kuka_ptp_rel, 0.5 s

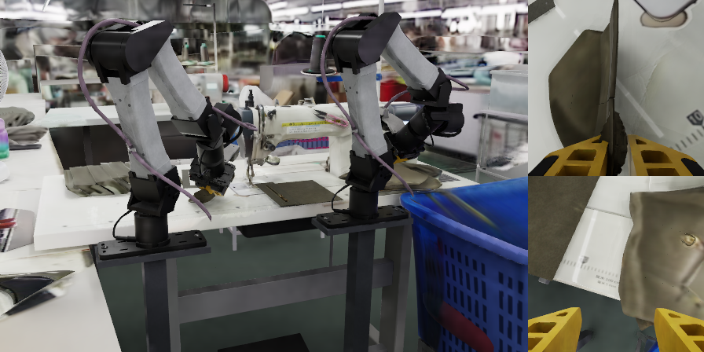R joints -78 76 40 -59 -44 -95, 151 -374 100, 67 21 -71, 28 -96 -2, 46. L joints -50 74 25 -6 -20 -5, 226 47 47, 60 -20 -77, -56 -80 -23, 9. Camera -964 352 418, 91 -33 -27, -34 -94 0

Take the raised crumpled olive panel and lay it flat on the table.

R: PTP_REL {A1 0.09, A2 -0.10, A3 -0.29, A4 0.05, A5 -0.02, A6 0.12}
R: GRIP(46.4)
L: PTP_REL {A1 0.06, A2 0.01, A3 -0.27, A4 0.04, A5 0.27, A6 0.31}
L: GRIP(0.0)
